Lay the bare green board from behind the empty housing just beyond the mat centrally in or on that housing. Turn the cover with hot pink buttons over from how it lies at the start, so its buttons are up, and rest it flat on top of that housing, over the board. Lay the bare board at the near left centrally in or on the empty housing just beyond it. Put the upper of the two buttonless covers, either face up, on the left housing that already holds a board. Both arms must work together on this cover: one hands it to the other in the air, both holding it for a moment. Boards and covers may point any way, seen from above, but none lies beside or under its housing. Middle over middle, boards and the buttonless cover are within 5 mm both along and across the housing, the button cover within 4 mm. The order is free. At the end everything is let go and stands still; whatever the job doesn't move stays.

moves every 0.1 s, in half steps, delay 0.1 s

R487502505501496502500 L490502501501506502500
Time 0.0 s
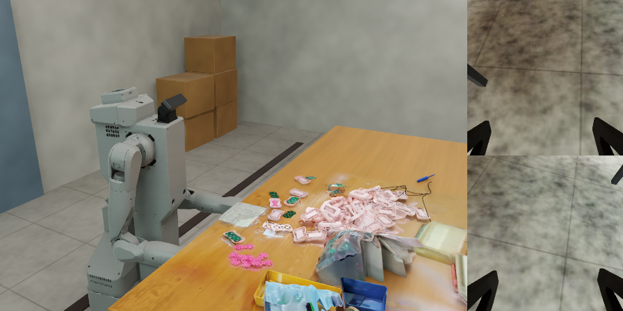C519 R521787607572561467469485406089e380758664 L567791740575562478463512408089e422758786 E500544

R475504507501490502500 L482500502501512502500
R447510519501482504500 L461504510501524504500
R423514521502474506500 L447506517504532505500
R394520531503464509500 L426512524506544506500
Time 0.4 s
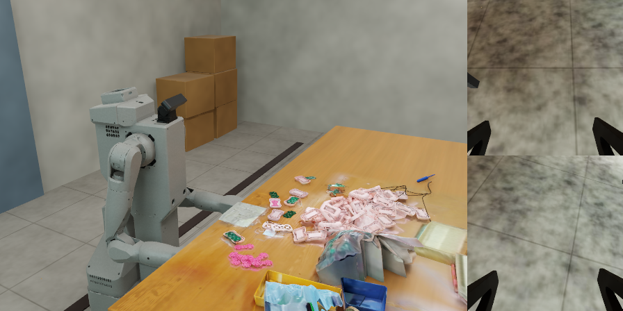C519 R516788611574563475479487403089e373756661 L561792739570564469453510412090e421757793 E500544

R375524536502458512500 L413514529506552506500
R360524543500454513500 L396514531507560508500e493444658
R351526551502450512500e352424413 L384516533508566510500e499432664
R349526554504448511500e363412413 L380516532508568510500e507424657
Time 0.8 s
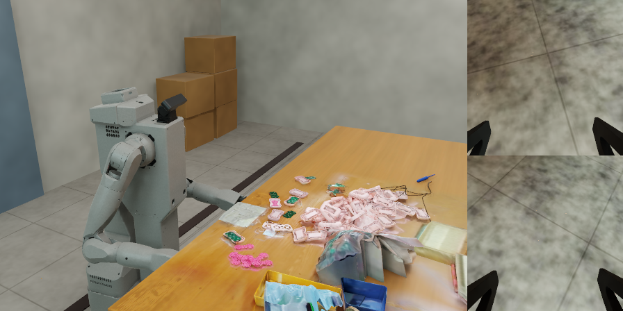C519 R494791620574567498506490401089e350749649 L547794743556567452429509430090e419750815 E500544

R389520535501462510500e405432436 L406514527507554508500e511436619
R386520537501462510500e414428437 L400514529507558508500e515432614
R425512521500474506500 L430510523506540506500e513450578
R418512525503470508500 L428510526506542506500e517448572
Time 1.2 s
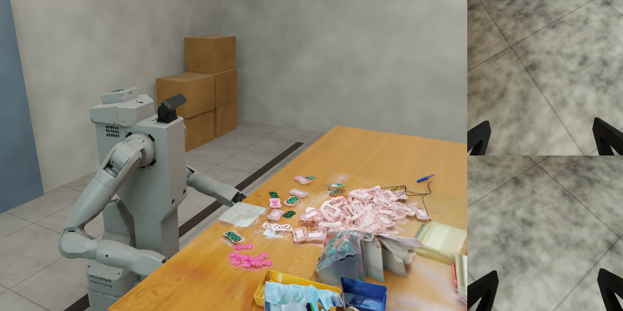C519 R472796629567572519533494406089e331736637 L531796746533571438410506458090e420740835 E500544

R398514534503462508500 L414510522505550507500
R394514536503462508500 L416510520505548507500
R398522530501468510500 L432512524506538506500
R433512520502478506500 L457508517503526503500
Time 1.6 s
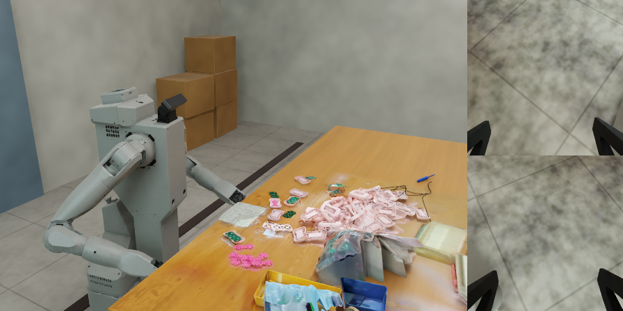C519 R453798637557574537555499417089e321724628 L515798749509573433401501487090e424731847 E500544

R459506510501484504500 L472504512503518501500
R484498503500492500500 L485502505503510501500
R499496496 L490502501503506501500
R503496497
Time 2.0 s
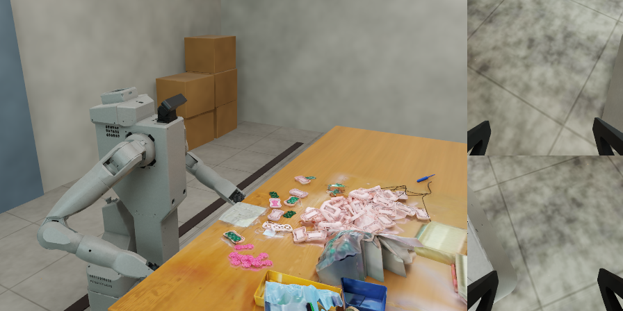C519 R445800639551575543563502422089e317719625 L510799751502574433400500498090e426728850 E500544

R505496496
R505498496
R504496494
R504498494
R505498496
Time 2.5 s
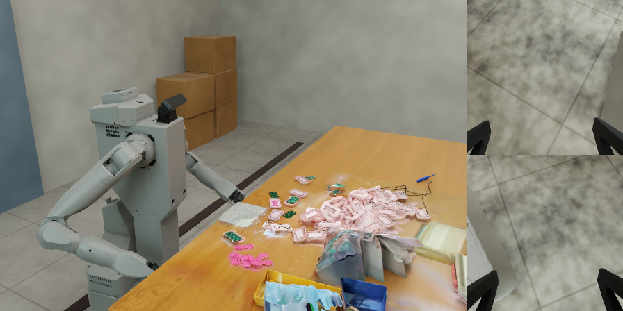C519 R445800639551575543563502422089e317719625 L510799751501574433400500499090e426727850 E500544

R505496496
R502498495
R504498494
R505496496
R505496496
R504484494e501486497 L500486500e500486500
R504470494e503472497 L500472500e500472500
R503462497e502460499 L500464500e499460498
R502456495e504450499 L501456502e499452496
R504450494e504450499 L500454500e497452497
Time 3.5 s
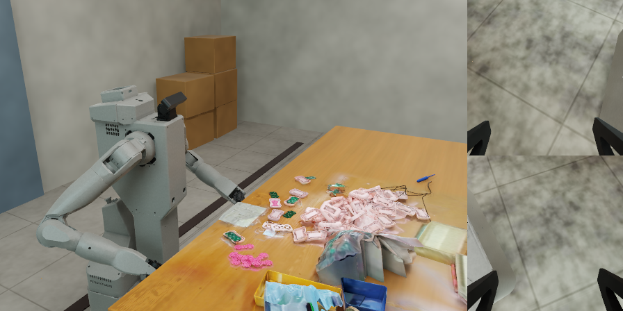C519 R446795639552574543563501422089e317715624 L510795751501575433400500499090e426724851 E500544

R502452495e502452499 L500454500e497454499
R501458497e503454501 L497458499e497454497
R501454497e504450501 L500454500e498450494
R504450494e504450499 L502452499e499450496
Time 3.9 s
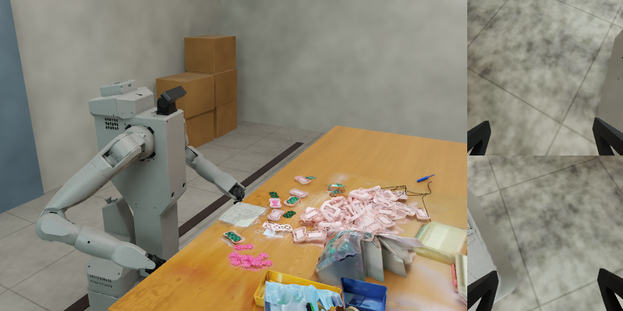C519 R446788639552574543563501422089e317708624 L510788751501575433400500500090e426717851 E500544

R502452495e502452499 L500454500e497454499
R502454495e502454499 L500454500e497454499
R501458497e504454501 L497460499e497454497
R503454497e504450501 L500456500e498450494
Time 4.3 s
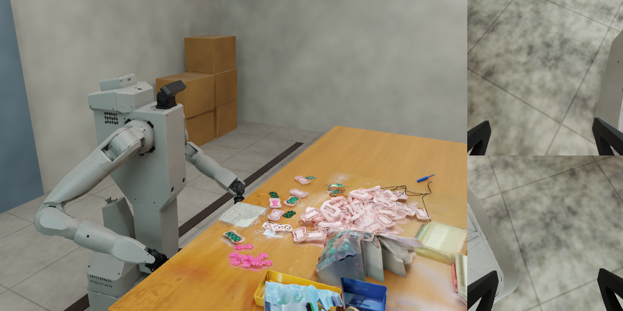C519 R446782639551574543563501422089e317702624 L509782750501574433400501500090e426711851 E500544

R505450496e504450499 L500454500e497450497
R502452495e502452499 L500452500e497454499
R502454495e502454499 L500454500e497456499
R501460496e503454501 L499458498e499454496
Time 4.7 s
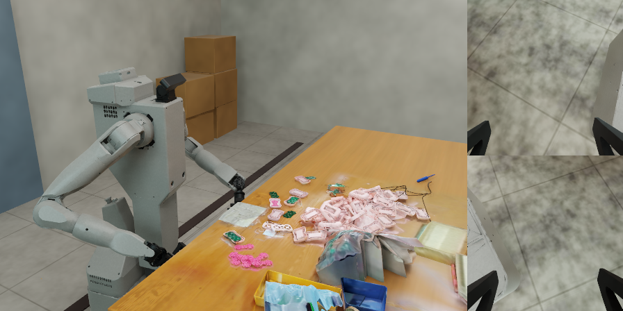C519 R446774639551574543563501422089e317694624 L510774751501575433400501500090e426703851 E500544

R503454497e504450501 L500456500e498450494
R505450496e504450499 L502454499e497450497
R502452495e502452499 L499454498e497454499
R503454497e502454499 L499454498e497454499
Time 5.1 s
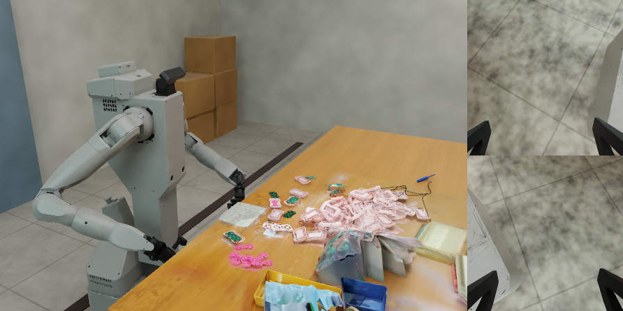C519 R446767639551574543563501422089e317687624 L510767751501575434400500500090e426695851 E500544

R501460497e503454501 L499458498e497454497
R503454497e504450501 L500456500e496450495
R504450494e504450499 L503452501e497450497
R502452495e502452499 L500454500e497454499
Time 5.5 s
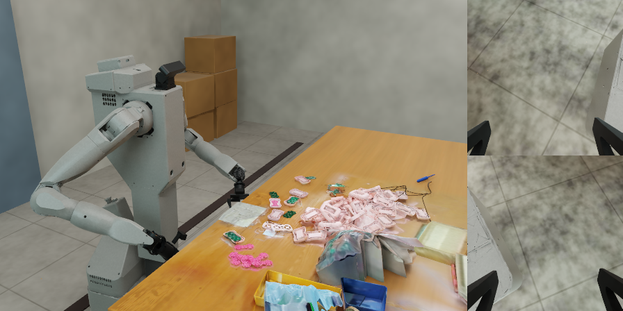C519 R446760639552574543563501422089e317680624 L510760751501575434400500500090e426689851 E500544

R503454497e502454499 L500454500e497454499
R501460497e503454501 L497458499e497454497
R503454497e503450501 L500456500e496450495
R502450495e502450499 L500454500e499450496
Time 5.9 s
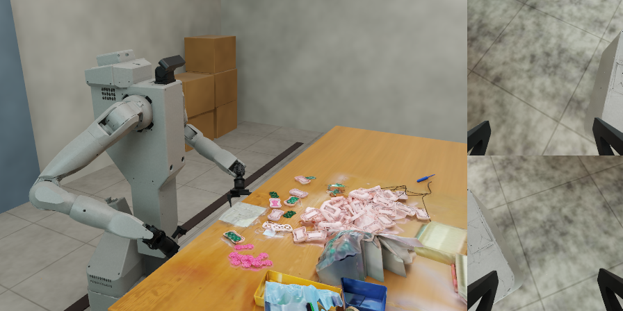C519 R446753639551574543563501422089e317673624 L510753751501575433400501500090e426682851 E500544

R502452495e502452499 L500454500e497454499
R501458497e504454501 L499458498e497454497
R503454497e504450501 L500456500e496450495
R505450496e504450499 L501452502e497450497
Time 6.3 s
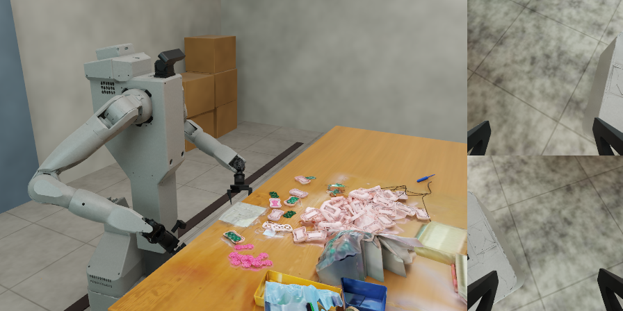C519 R446746639551574543563501422089e317666624 L510746751501575433400500500090e426675851 E500544

R502452495e502452499 L500454500e497452499
R501458496e503454501 L499458498e499454496
R503454497e504450501 L500456500e498450494
R505450496e504450499 L499452498e497450497
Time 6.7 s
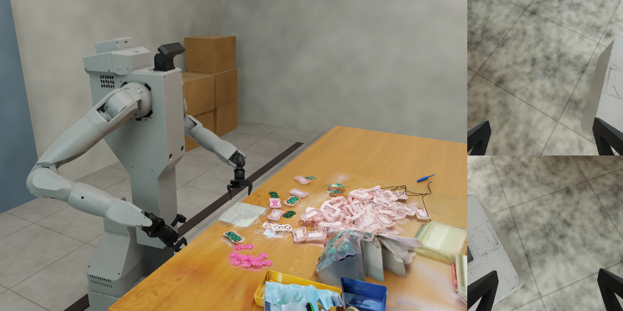C519 R446739639551574543563501422089e317659624 L510739751501575433400500499090e426668851 E500544

R502454495e502452499 L499452498e497454499
R503454497e502456499 L499454498e499456498
R501458497e502454499 L499458498e497456497
R503452497e504450501 L500456500e496450495
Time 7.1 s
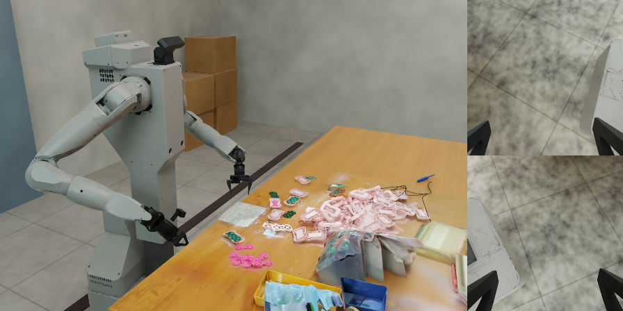C519 R446733639551574543563501422089e317652624 L510732751501574433400501500090e426661851 E500544

R504450494e504450499 L500454500e497450497
R503452497e502452499 L500454500e499452498
R502456495e502456499 L500456500e500454500
R502456495e502456499 L500456500e499456498
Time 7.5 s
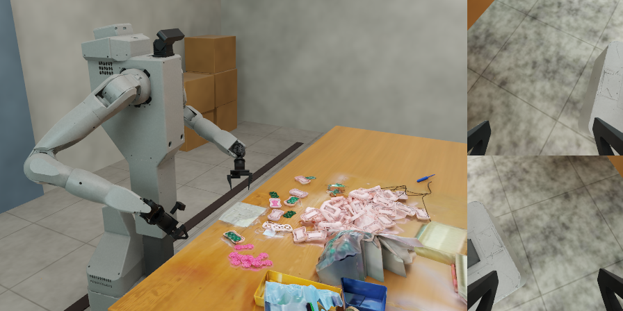C519 R446725639551574543563501422089e317644624 L510725751501575434400500500090e426653851 E500544

R501458497e504454499 L499458498e497456497
R503454497e504450501 L500454500e496452495
R504450494e504450499 L502452499e497452497
R501456497e504452501 L499458498e497452497
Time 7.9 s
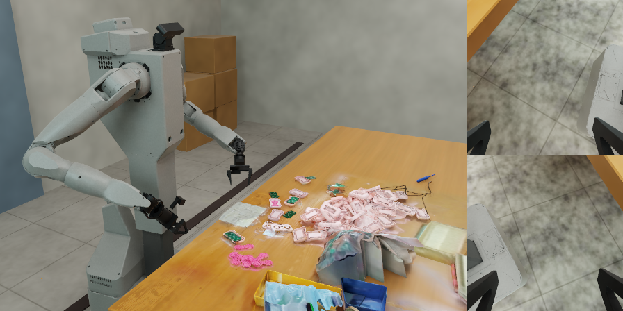C519 R446718639551574543563501422089e317638624 L510718751501574433400500500090e426647851 E500544

R503452497e504448501 L500456500e498450494
R504450494e504450501 L500454500e497450497
R504452494e502452499 L500454500e497452499
R501458497e503454501 L500458500e497454497
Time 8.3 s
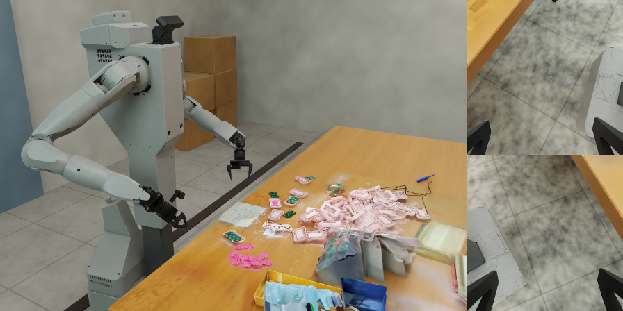C519 R446711639551574543563501422089e317631624 L510711751501575433400500500090e426640851 E500544

R503454497e504450501 L500454500e496450495
R503450497e504450499 L500452500e497450497
R502452495e502452499 L499454498e497452499
R502454495e502454499 L502456499e499454498
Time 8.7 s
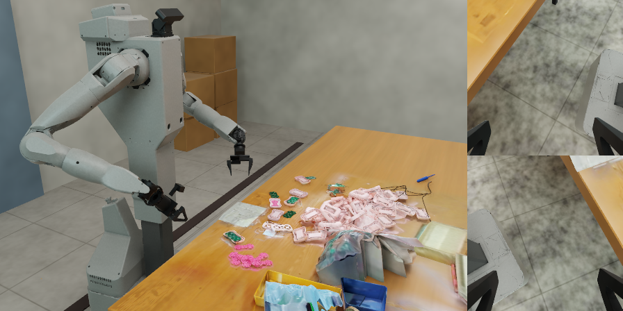C519 R446704639552574543563501422089e317624624 L510703751501575434400500500090e426633851 E500544

R503468497e502468499 L500468500e497468499
R503482497e501482497 L500480500e497482499
R503492497e502494499 L499492498e497494499
R503496497e502496499 Le499496498
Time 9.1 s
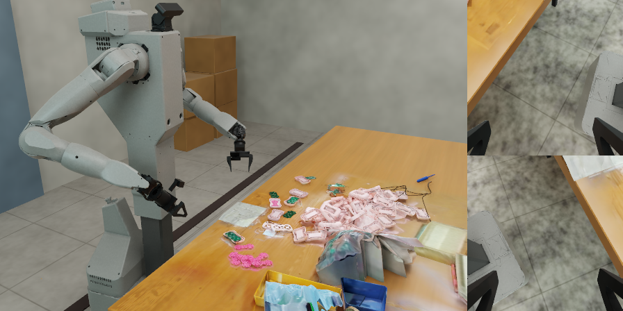C519 R446699639552574542563501422089e317619624 L510699751500575434400500500090e426628851 E500544

R503496497e501496497 Le499498498
R503496497e502496499 Le499498498
R503496497
R503496497
R503496497
R503496497
R503496497
R503496497
R501496497
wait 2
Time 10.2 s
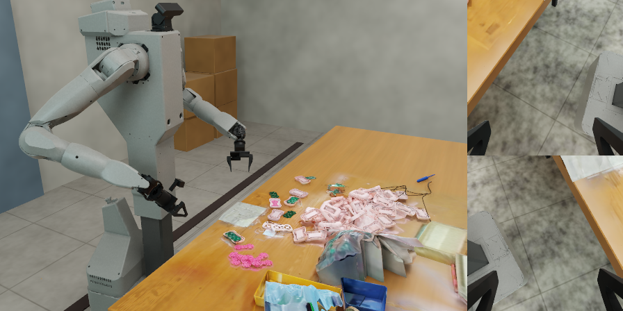C519 R446699639552574542563500422089e317619624 L510699751500575434400500500090e426627851 E500544

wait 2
R500484500e500482500 L500484500e500484500
R500470500e502470499 L500468500e500470500
R498464501e503458501 L500460500e499458496
R498454501e503450501 L500454500e499450496
R500450500e503450501 L503452501e499450498
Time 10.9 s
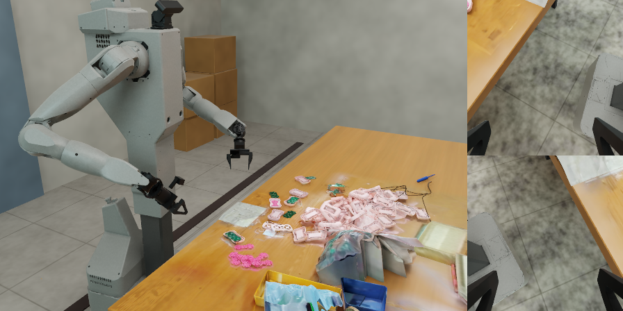C519 R446695639552574542563501422089e317616624 L509695751500575434400500499090e426624851 E500544

R500452500e501452502 L501454502e500452500
R500454500e502454499 L500456500e500454500
R498460501e503454501 L500458500e499454496
R500454500e503450503 L499454498e498450494
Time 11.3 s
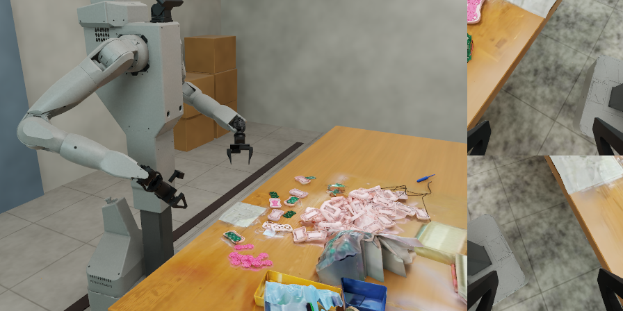C519 R446688639552574542563501422089e317609624 L510688751501575433400500499090e426618851 E500544

R502452499e503450501 L500452500e499450498
R500454500e501452502 L500454500e500452500
R497458503e501454502 L500458500e499452496
R498454501e503450503 L499454498e498450494
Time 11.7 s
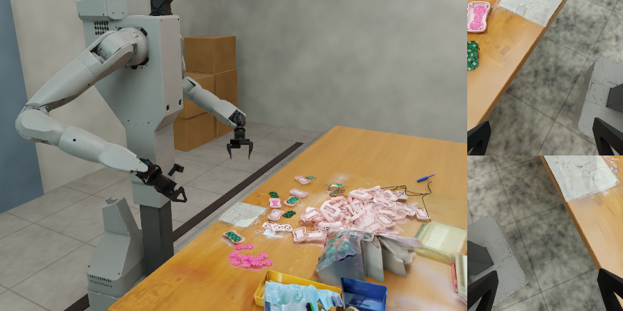C519 R446681638552574542563501422089e317602624 L510681751501575433400500499090e426610851 E500544

R500452500e503450501 L500452500e499450498
R500454500e502452499 L499452498e500452500
R498462501e503458501 L499462498e499456498
R500472500e503468503 L500472500e499468496
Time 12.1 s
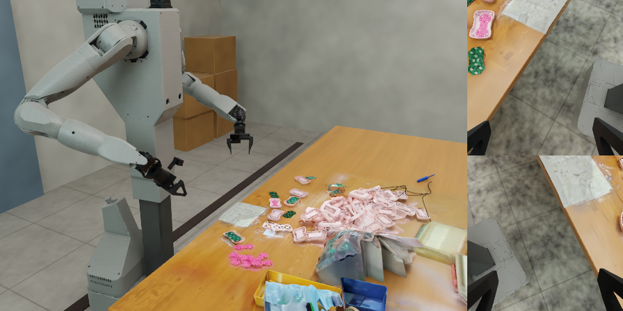C519 R446675638552574542563500422089e317595624 L510675751501575433400500499090e426604851 E500544

R502480499e503482501 L500484500e497480499
R500494500e502492499 L500492500e500492500
Re500498500 Le500496500
Re500498500 Le500496500
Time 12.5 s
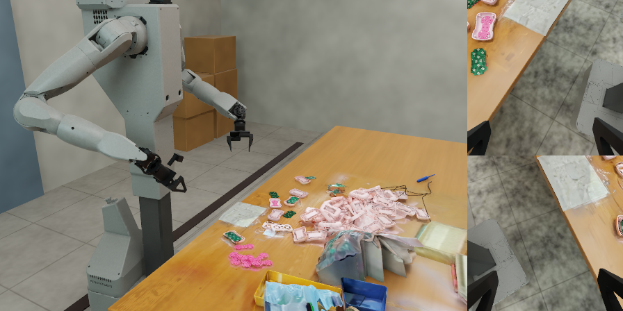C519 R446671638552574542563500422089e318591624 L510671751501575434400500499090e427600851 E500544

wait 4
B505500500
B510500500
B515500500
B518500500
B520500500
B520500500
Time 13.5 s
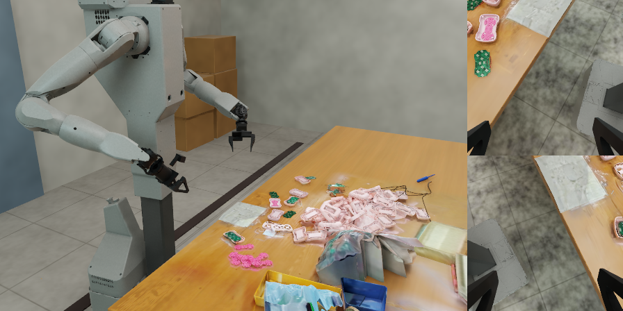C519 R449671637552574542563500422089e320591623 L513671750501575434400500499090e429600850 E500544

B520500500
B520500500
B520500500
B520500500
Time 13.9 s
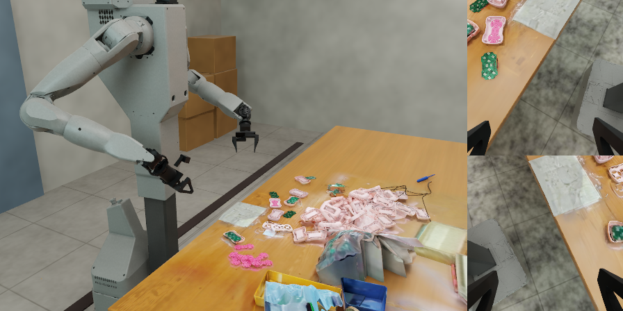C519 R454671636552574542563500422089e325591621 L517671749501575434400500499090e434600848 E500544

B520500500
B520500500
B520500500
B520500500
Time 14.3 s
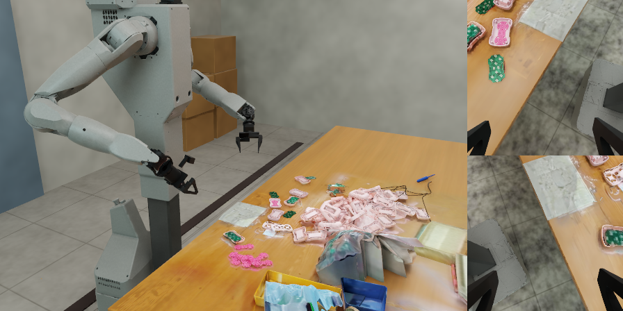C519 R459671634552574542563500422089e330591619 L522671747501575434400500499090e439600847 E500544

B520500500
B520500500
B520500500
B520500500
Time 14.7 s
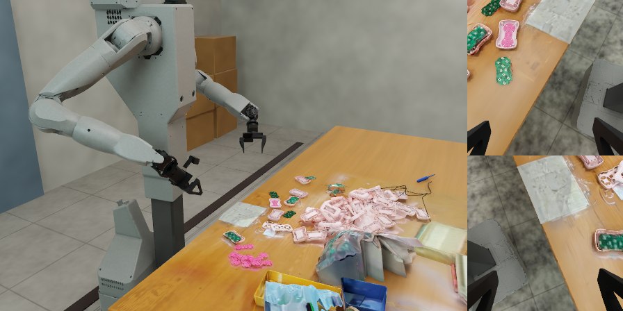C519 R463671632552574542563500422089e334591618 L527671745501575434400500499090e443600845 E500544

B520500500
B520500500
B520500500
B520500500
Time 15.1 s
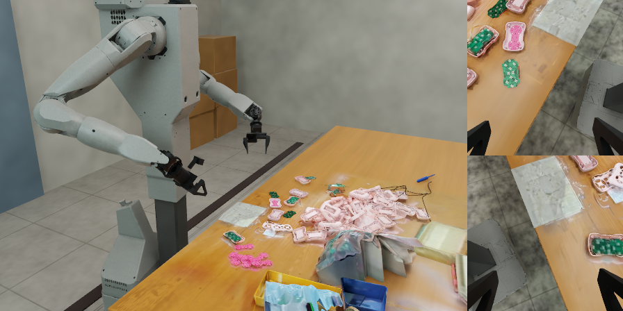C519 R468671631552574542563500422089e339591616 L531671744501575434400500499090e448600843 E500544

B520500500
B520500500
B520500500
B520500500
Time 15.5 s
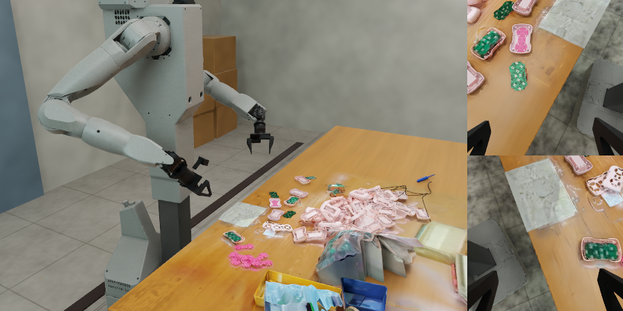C519 R473671629552574542563500422089e344591614 L536671742501575434400500499090e453600842 E500544

B520500500
B520500500
B520500500
B520500500
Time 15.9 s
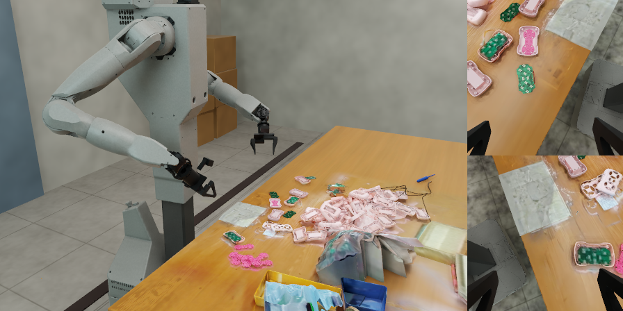C519 R477671627552574542563500422089e348591613 L541671740501575434400500499090e457600840 E500544

B520500500
B520500500
B520500500
B520500500
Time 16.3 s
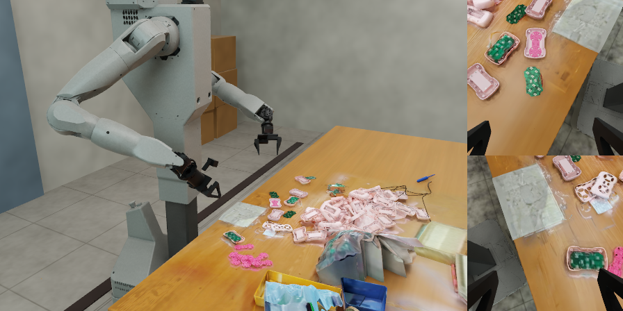C519 R482671626552574542563500422089e353591611 L545671739501575434400500499090e462600838 E500544

B520500500
B520500500
B520500500
B520500500
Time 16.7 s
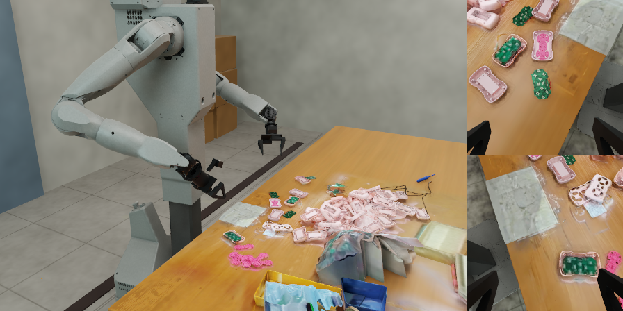C519 R487671624552574542563500422089e358591609 L550671737501575434400500499090e467600837 E500544

B515500500
B510500500
B505500500
hold
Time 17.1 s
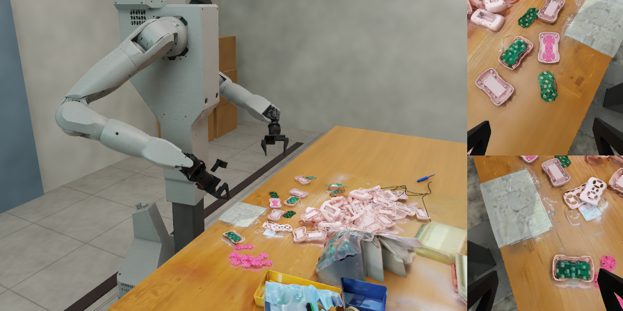C519 R490671623552574542563500422089e361591608 L554671736501575434400500499090e470600835 E500544

hold
hold
R513502508494490502500 L501504496503506497500
R527508516490482501500 L499510492507514495500
R544508522487474498500 L498518484513530489500
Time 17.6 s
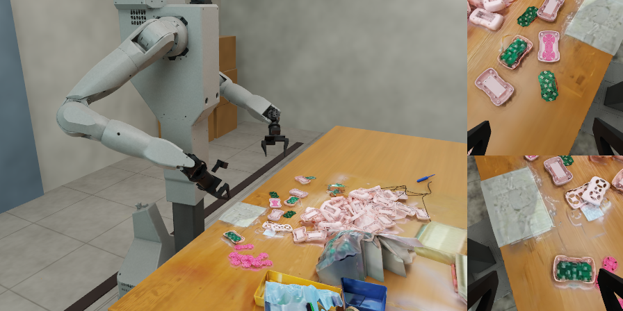C519 R491673625549575543566500425089e364592607 L553673735499576435400501502090e471600835 E500544

R552508515484470497500 L504508488509522490500
R555506512484470497500 L513508489512526487500
R558506513484470497500 L511504496507518491500
R555506517486470497500 L505516485514532486500
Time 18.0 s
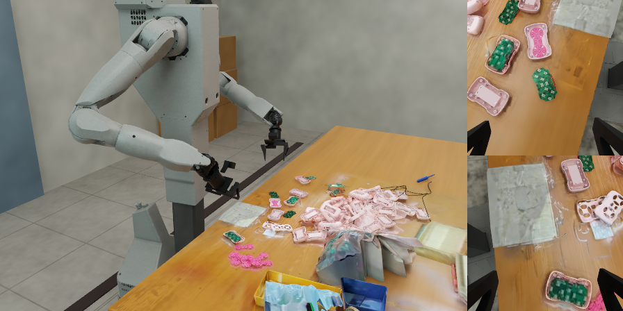C519 R499677630541580545580493440089e375597601 L552677732493581441402507521090e478601833 E500544

R555508517486470497500 L505510490509522490500
R548504510487476498500 L508500493504510494500
R551504512487476498500 L508508487511522490500
R554508519486472497500 L502512489512524492500
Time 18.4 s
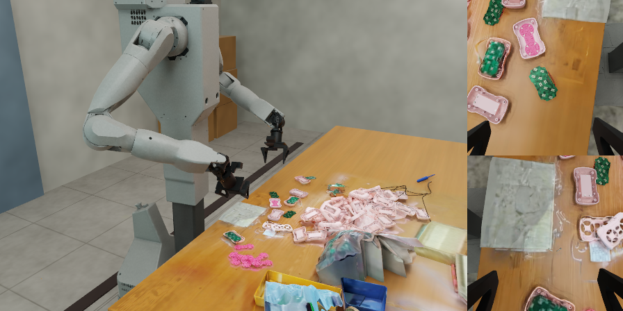C519 R507680635532584544590488458089e388602597 L552680730490585448407511534090e483601831 E500544

R546504515489478498500 L504500488505512496500
R551502518489478498500 L514506485509522488500
R554508521486472497500 L502514489509522490500
R543508514489478498500 L505500490503510497500
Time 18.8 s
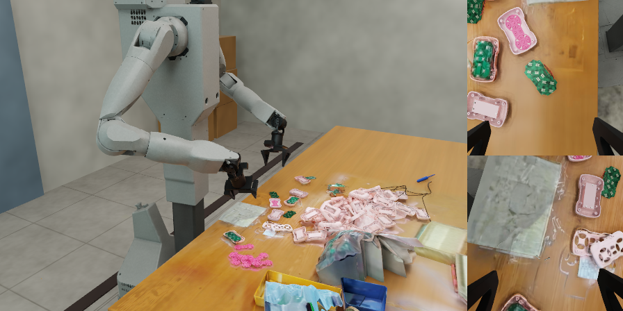C519 R515683639524588541596485477089e399606596 L551684729488589457414512550090e488602829 E500544

R552500522490476497500 L507508485509522490500
R556510525485468499500 L499512485509524490500
R565518532482462498500 L501516474512532487500
R576508534483464495500 L504510482507522491500
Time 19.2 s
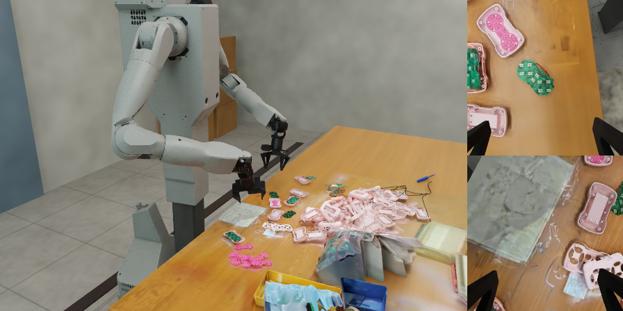C519 R522688643515592536599484499089e412610597 L551687727487593466424513563090e493603826 E500544

R579508536482462496500 L506518475514532486500
R572508529482464498500 L506508481509522490500
R576512534482460498500 L504516475514532486500
R566508530486466497500 L503508480507522491500
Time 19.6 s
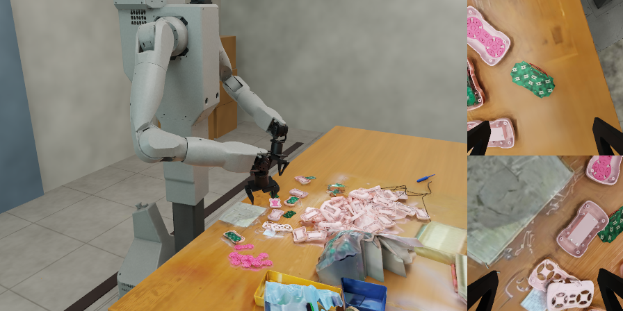C519 R534692650507596527595485529089e431614601 L551692725488597477439511578090e497605821 E500544

R574512535484462497500 L504518475513532489500
R559508530485468499500 L503510480508522493500
R570516536478460499500 L504518475512530487500
R585520548476450498500 L502526470517542483500
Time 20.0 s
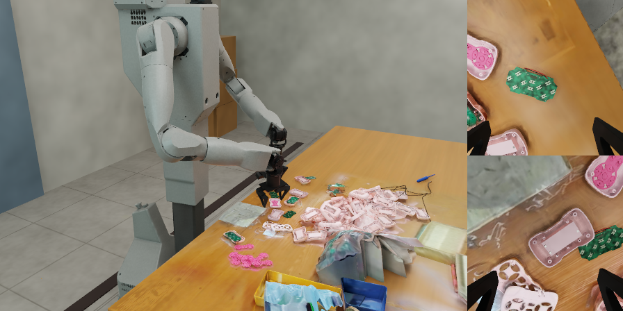C519 R545697655501599516584490554089e448616608 L550696722492599488457507590090e501607816 E500544

R569508539484464497500 L502518476513530489500
R564502537490474497500 L502514470504518494500
R556516525487470498500 L506524481507520491500
R539536514485476501500 L506532492508516493500
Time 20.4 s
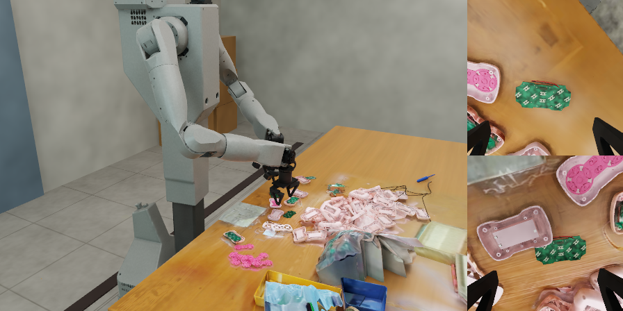C519 R559700663500600504566497575089e464615616 L550701717498600497477502597090e504610810 E500544

R528530520494486500500 L501528491501506497500
R514522514500494500500 L499518490
R505518507 L498512494
R499512498 L497506497
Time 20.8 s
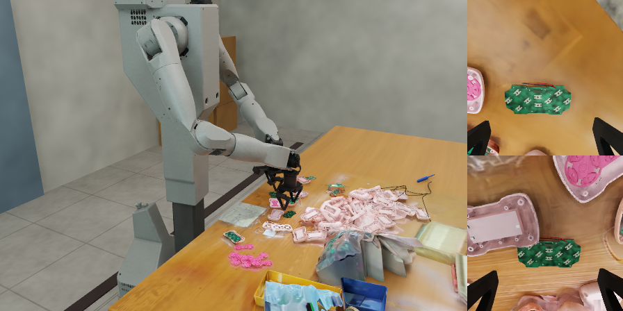C519 R564706667500600500559500581089e471615622 L551707718500600500481500598090e505611807 E500544

R495508493 L499502496
L496500495
L496498495
L498498494
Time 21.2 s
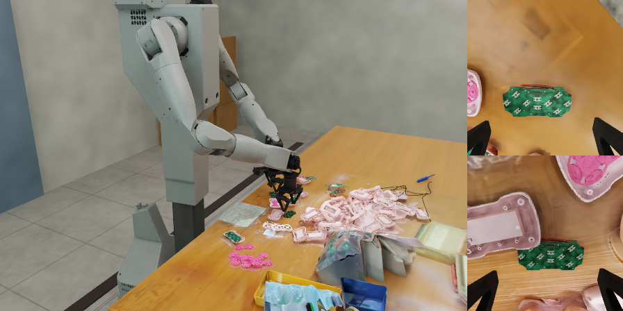C519 R563708666500600500559500581089e472615623 L551708718500600500481500598090e504612807 E500544

L498498494
L498496494
L498496494
L499496496
L497498497
L496498495
L499496496
L499496496
L498496494
L498496494
R502506499 L499506496
R504516499 L498514494
R505526496 L498526494
R507528502 L498530494
R506522506 L500524494
